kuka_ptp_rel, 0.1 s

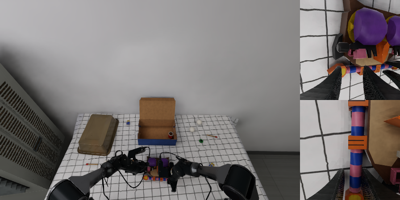R joints 52 98 -41 11 30 -48, 158 -61 22, -1 18 -98, 100 -1 -1, 20. L joints -31 82 -33 -48 30 0, 193 86 80, 11 -47 -87, 10 -87 48, 26. Camera -67 48 936, 69 1 -73, 1 -100 0

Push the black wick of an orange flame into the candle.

R: GRIP(20.6)
L: PTP_REL {A1 0.50, A2 -0.17, A3 0.30, A4 -1.12, A5 -0.05, A6 -1.16}
L: GRIP(25.3)
